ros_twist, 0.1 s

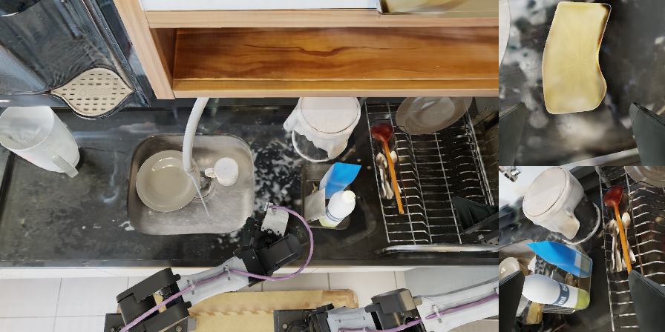R 235 -510 543, 96 14 -25, -1 -85 -53, 87. L 234 -106 216, 67 -18 -72, -27 -96 0, 86. Camera 35 -47 1291, 36 -1 -93, -2 -100 0

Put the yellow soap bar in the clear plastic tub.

right_twist: {linear: {x: 0.000, y: 0.000, z: 0.000}, angular: {x: 0.00, y: 0.00, z: 0.00}}
right_gripper: {position: 0.087}
left_twist: {linear: {x: 0.001, y: 0.003, z: -0.018}, angular: {x: 0.00, y: 0.00, z: 0.00}}
left_gripper: {position: 0.087}
